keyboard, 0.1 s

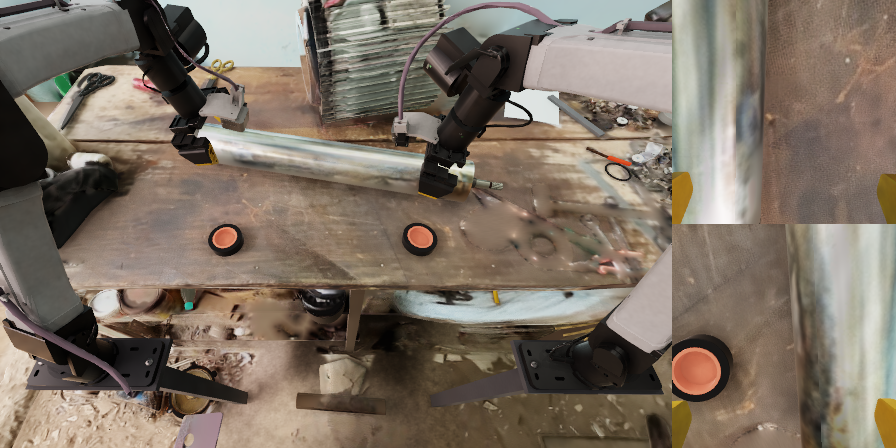R 172 433 408, -20 97 13, 27 -7 96, 93. L -241 431 486, 25 97 5, -15 9 -98, 93. Camera 565, -1 84 55, 100 1 0

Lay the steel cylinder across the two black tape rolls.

R> d1 f2 w6 L> a1 w8
